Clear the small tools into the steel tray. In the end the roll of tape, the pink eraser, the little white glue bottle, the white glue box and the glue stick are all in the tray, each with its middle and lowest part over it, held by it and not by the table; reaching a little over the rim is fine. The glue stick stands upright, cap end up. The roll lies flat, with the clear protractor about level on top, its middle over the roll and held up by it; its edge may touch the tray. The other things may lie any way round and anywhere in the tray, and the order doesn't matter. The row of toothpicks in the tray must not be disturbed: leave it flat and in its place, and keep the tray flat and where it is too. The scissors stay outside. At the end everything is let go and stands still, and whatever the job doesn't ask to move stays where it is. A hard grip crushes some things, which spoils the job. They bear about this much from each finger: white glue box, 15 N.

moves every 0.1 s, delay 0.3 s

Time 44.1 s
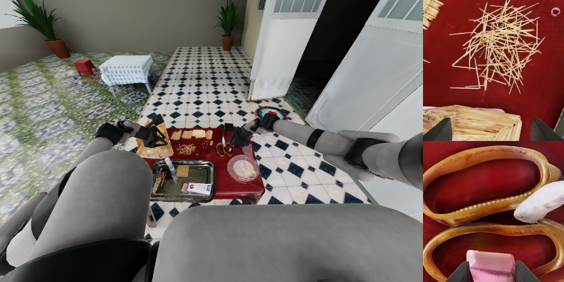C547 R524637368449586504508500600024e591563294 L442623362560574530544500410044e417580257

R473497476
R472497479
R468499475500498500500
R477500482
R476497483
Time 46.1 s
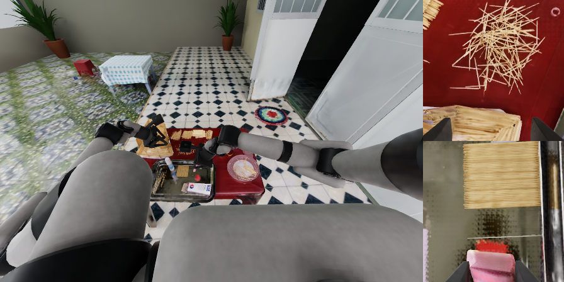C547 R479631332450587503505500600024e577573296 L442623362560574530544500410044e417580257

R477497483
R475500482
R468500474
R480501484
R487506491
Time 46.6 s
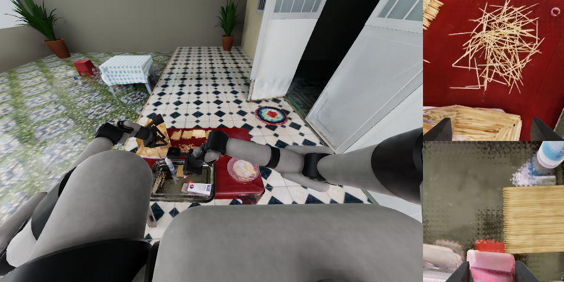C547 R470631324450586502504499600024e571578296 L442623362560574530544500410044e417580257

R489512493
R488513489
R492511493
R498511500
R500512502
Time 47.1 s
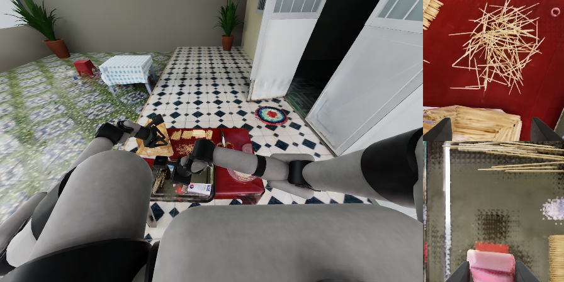C547 R459634314449586501503500600024e562583294 L442623362560574530544500410044e417580257

R500510500
R500509501
R500505501
R500506501
R500507500
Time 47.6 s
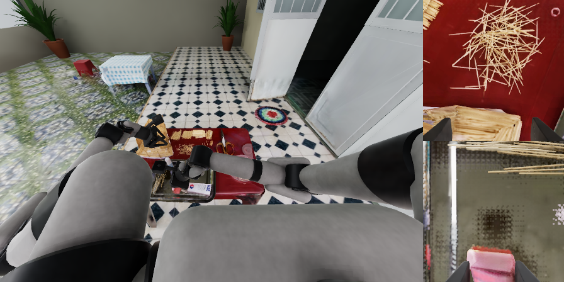C547 R458638313449586501503501600024e560585292 L442623362560574530544500410044e417580257

R501507500
R500504500500499500514
R500501501
R501501501500500499514
R501501501500500499506
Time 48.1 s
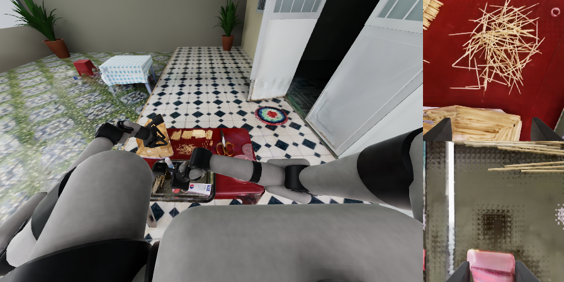C547 R457641313449586501503501600025e560586292 L442623362560574530544500410044e417580257

hold
hold
hold
hold
hold
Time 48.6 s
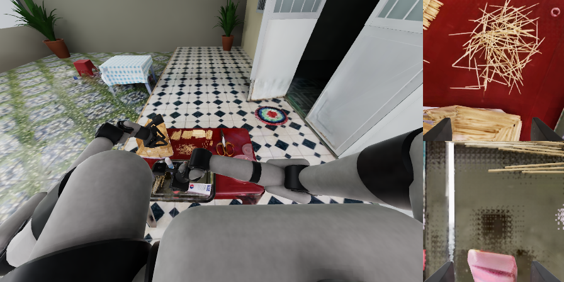C547 R457641313449586501503500600041e560586292 L442623362560574530544500410044e417580257

hold
R504494500
R507489500
R516477505500503501500
R525470510500505502500
R530477519501509502500
R530489523501511501500
R529495523500512501500
R517497512500507501500
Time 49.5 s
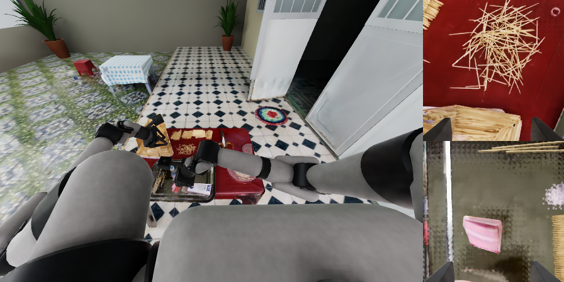C547 R465633316449586503507500600041e566584292 L442623362560574530544500410044e417580257

R516496513500508502500
R520495518500510503500
R528495526501513502500e516503492
R519499514500508500500e511499497
R516498513500508501500
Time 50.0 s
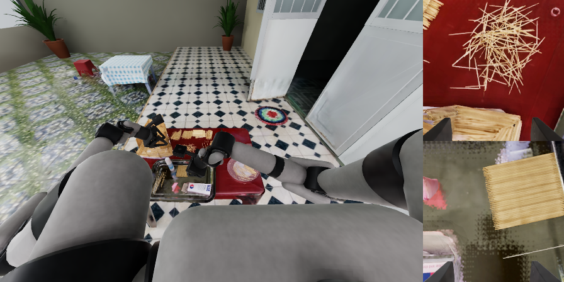C547 R476630326449585512523500597041e573585289 L442623362560574530544500410044e417580257

R520495521501511502500
R527495527501513502500
R517498512500507501500
R516498512500507502500
R520495519501510502500
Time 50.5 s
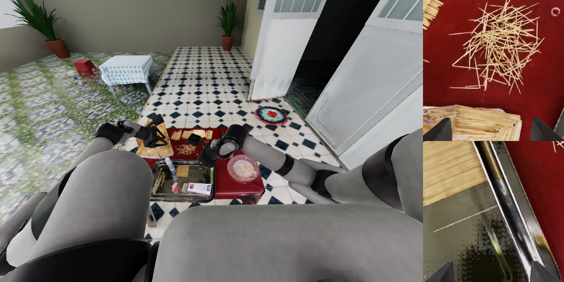C547 R487629338452585522541500591041e578587287 L442623362560574530544500410044e417580257

R528495527502514501500e508502495
R516497513501508501500e506499498
R516498514501507501500
R524498522501511501500
R530497528501514501500
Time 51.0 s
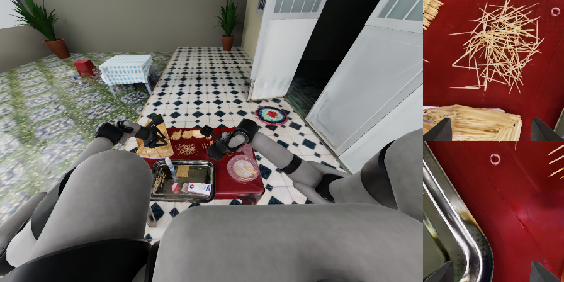C547 R497627347455584530556500583041e580589284 L442623362560574530544500410044e417580257

R517502513499508501500
R515502513500508501500
R521499519500510501500
R527499524501512501500
R518500515500508501500
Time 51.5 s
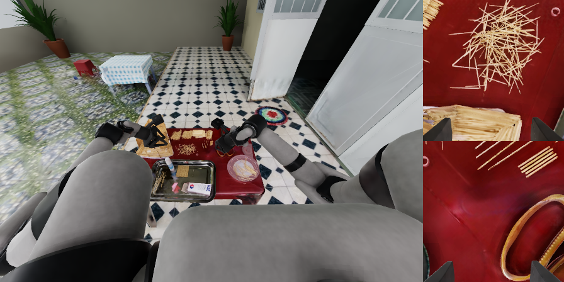C547 R507626357459583538567499574041e581590283 L442623362560574530544500410044e417580257

R510504512500506501500
R509506513500506501500
R511505515501507501500
R509503513501506501500
R507503510501504500500
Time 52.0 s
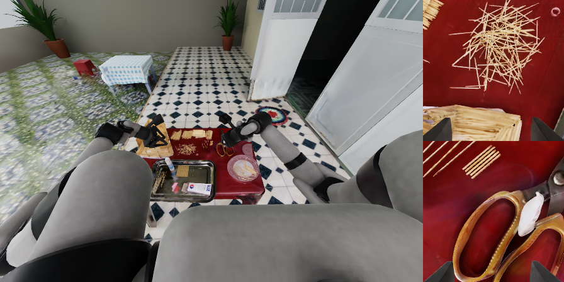C547 R515626366464582544577500563041e580591283 L442623362560574530544500410044e417580257

R505502508501503500500
R503503507e493505499
R502504507e493506499
R499507504
R498508503
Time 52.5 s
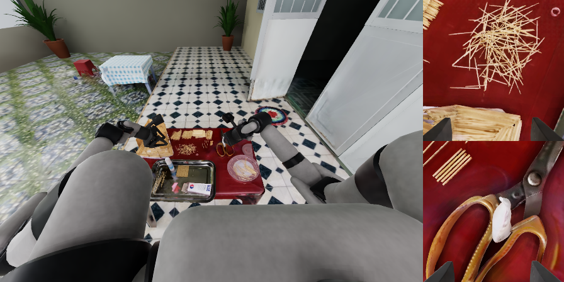C547 R519627370467582547581500558041e578592283 L442623362560574530544500410044e417580257

R499505504500501500500
R498502502
R498500501
hold
hold
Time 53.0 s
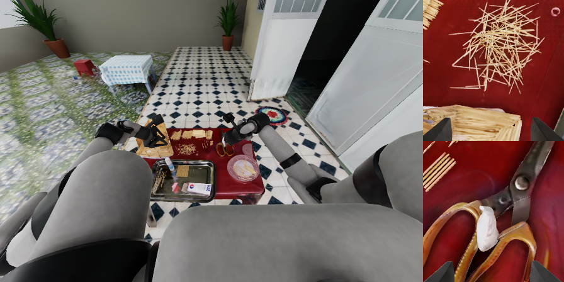C547 R519630373467582547582500557041e576593284 L442623362560574530544500410044e417580257

R498505503
R496509505
R494513508
R492512510
R493509508
R494507506
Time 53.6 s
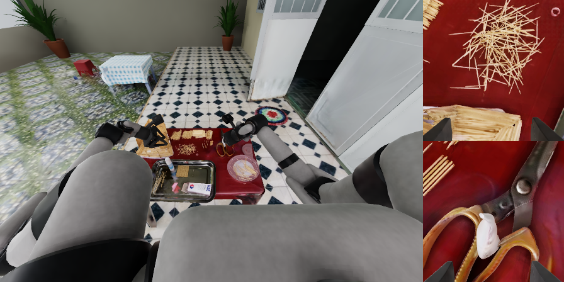C547 R518633374468582547583500556041e575593284 L442623362560574530544500410044e417580257

R495507506
R496507505
R496505504
R496504504
R496505505
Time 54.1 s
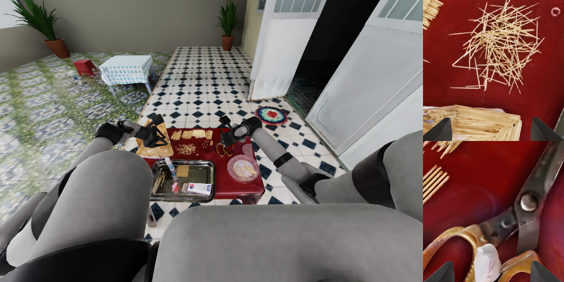C547 R516638377468582547583500556041e572592286 L442623362560574530544500410044e417580257

R496505504
R497503503
R497500501500500501474
R499499501500500501474
R499499501500500501479
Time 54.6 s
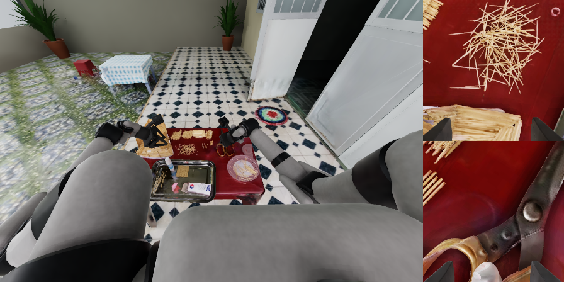C547 R515640379468582547583500556041e571592287 L442623362560574530544500410044e417580257

hold
R499499501500500500488
R499499501501500500491
R500499501501500500494
R500500501500500500494
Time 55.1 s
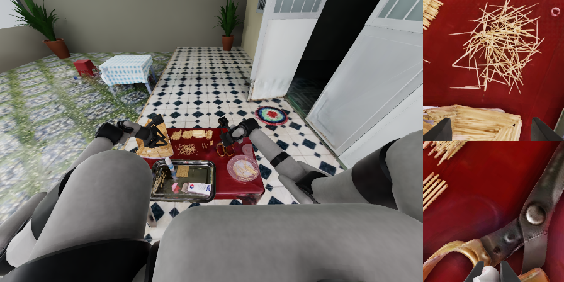C547 R514640379468582547583500556008e570592287 L442623362560574530544500410044e417580257

R501500500500500500494
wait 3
R500495500500500500506
R500488500
R497471499
R497458499
R485459489502496500500
R473467478501493500500
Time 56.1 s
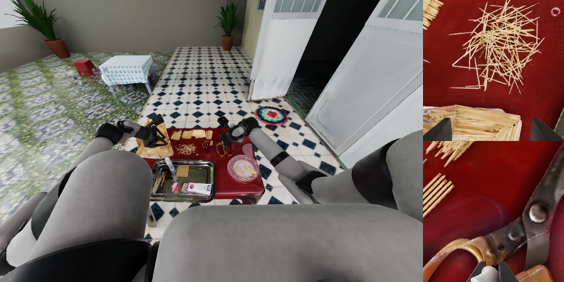C547 R513638378467582546582501557007e570591288 L442623362560574530544500410044e417580257

R467482471500493501500
R469493472500494501500
R472500472500494500500
R482500481500496500500
R481497482500496500500
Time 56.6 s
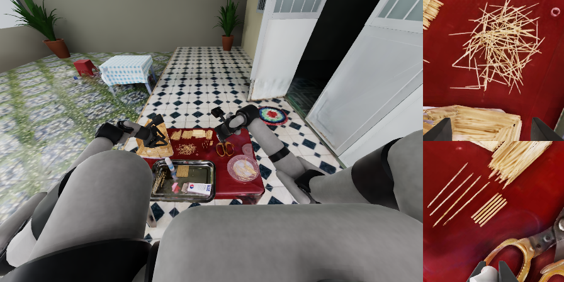C547 R504622371464581545578500563007e568591288 L442623362560574530544500410044e417580257

R478498479500496500500
R469498472500494501500
R480499481500496501500
R482499482500496500500
R478499479501496500500e484510490
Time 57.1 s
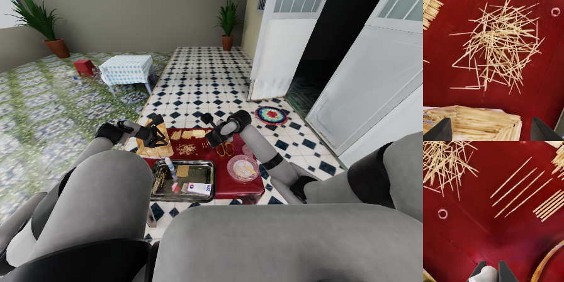C547 R495622361461582542573500568007e565595286 L442623362560574530544500410044e417580257

R470499472501494500500e480512488
R478499480499496502500
R481498482499496501500
R478498480500495500500
R470498472501494501500
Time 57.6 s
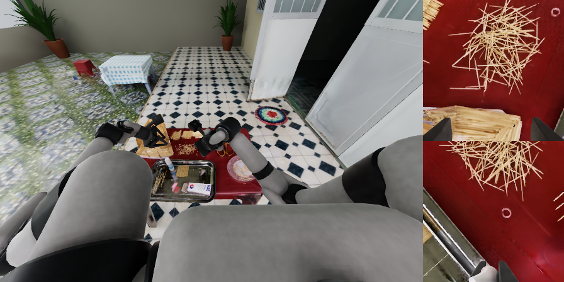C547 R484622350458582539567499574007e559599281 L442623362560574530544500410044e417580257

R481500482501497500500
R484501483500497500500
R479500480500496500500
R472500474500494500500e481506490
R482503482500496499500e484505490
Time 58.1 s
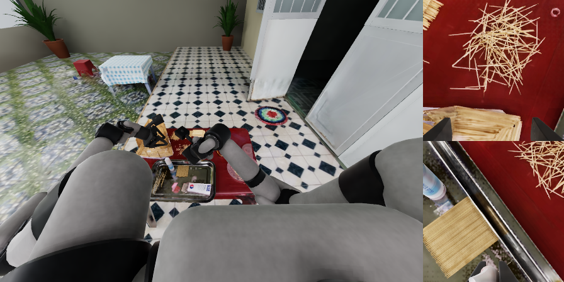C547 R472622338453581534560501580007e553601278 L442623362560574530544500410044e417580257

R482505481499496500500
R477506477499495500500
R471506472499494500500
R482504483500497500500
R483507486500497500500
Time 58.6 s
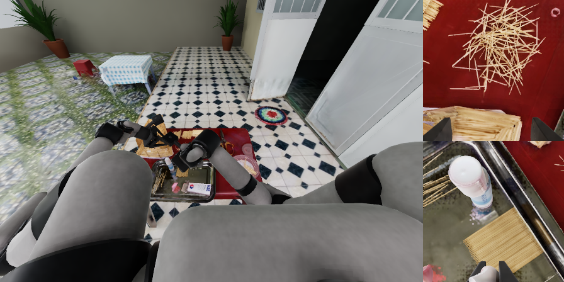C547 R462621328451581531554500584007e547602275 L442623362560574530544500410044e417580257

R480513482500496499500
R477516477500495499500
R484519485500497500500
R490520492501498500500
R494520494
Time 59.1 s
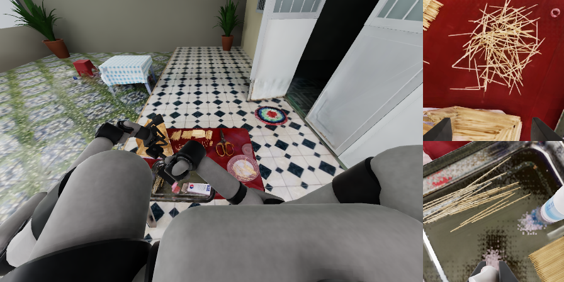C547 R451625317449582526546501589007e542602273 L442623362560574530544500410044e417580257

R497514494e498504492
R500513498e499505492
R499513497
R499513497
R501513497
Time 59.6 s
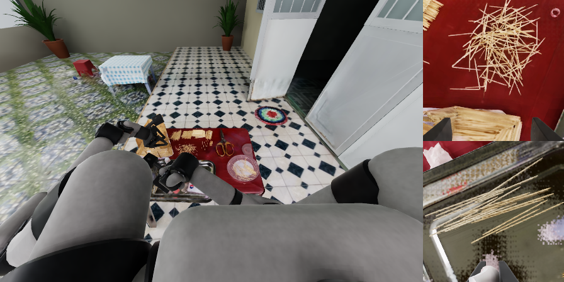C547 R447632315448581526544499590007e541603270 L442623362560574530544500410044e417580257

R501512498
R501508498
R501509498
R500510499
R501509499
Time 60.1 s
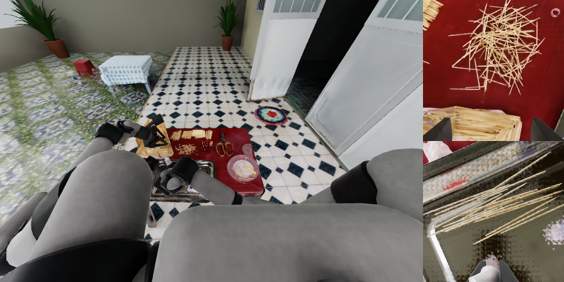C547 R447636314447581526544500590007e542604269 L442623362560574530544500410044e417580257

R502506499499499499514
R501503499
R500503499500500500516e498502496
R500503499500500500508e498503495
R500502499
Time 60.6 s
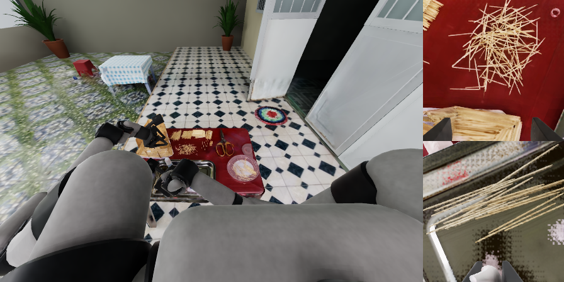C547 R446638313447581525543500590014e542604269 L442623362560574530544500410044e417580257

R500500499
hold
hold
hold
hold
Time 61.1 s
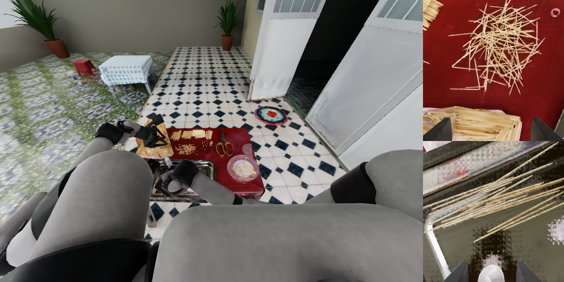C547 R447639314448581525543500590026e542604268 L442623362560574530544500410044e417580257

hold
R504494499
R508488497
R520480501500503500500
R531477505500507499500
